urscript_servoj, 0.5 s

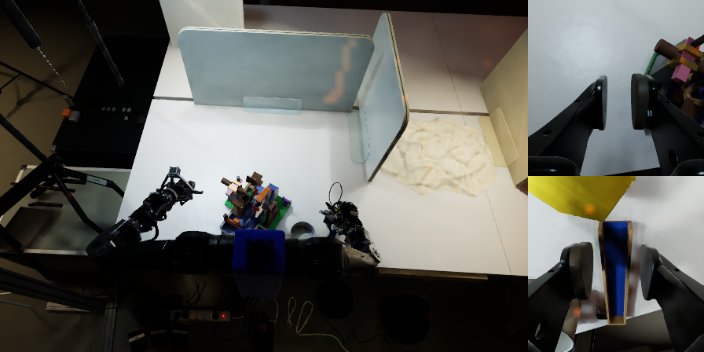R joints 17 39 -29 63 63 -31 -58, 251 -300 27, 1 0 -100, -52 -86 0, 40. L joints -12 -71 34 110 -82 20 26, 319 271 238, 67 -19 -72, -9 -98 17, 21. Camera -200 -13 1278, 48 1 -88, 4 -100 1
servoj([0.3037, 0.6801, -0.5077, 1.0992, 1.0959, -0.5380, -1.0142]) # right
rq_move(133) # right
servoj([-0.2168, -1.2465, 0.5926, 1.9116, -1.4288, 0.3414, 0.4567]) # left
rq_move(191) # left

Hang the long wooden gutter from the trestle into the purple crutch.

servoj([0.3001, 0.6384, -0.4682, 1.0582, 1.0429, -0.5076, -1.0144]) # right
rq_move(216) # right
rq_move(190) # left
